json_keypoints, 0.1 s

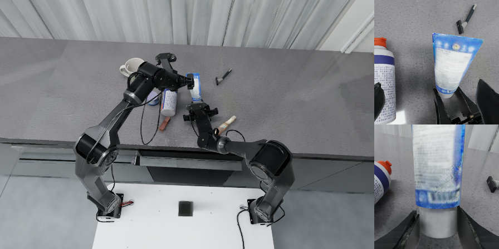R 404 -36 60, 95 17 -27, 21 -97 14, 34. L 406 37 184, 52 -35 -78, -16 -94 31, 88. Camera -109 8 795, 48 0 -88, 3 -100 2
{"right": {"points": [290.3, -56.1, 92.3, 398.5, -10.2, 56.2, 409.8, -62.4, 63.6]}, "left": {"points": [343.1, 78.4, 277.6, 397.1, -13.7, 200.6, 414.0, 87.6, 167.1]}}

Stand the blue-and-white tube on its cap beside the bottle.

{"right": {"points": [289.5, -46.3, 103.9, 404.1, -18.6, 79.2, 407.8, -37.9, 82.8]}, "left": {"points": [330.7, 76.8, 303.7, 385.2, -18.2, 231.0, 403.6, 81.2, 194.4]}}
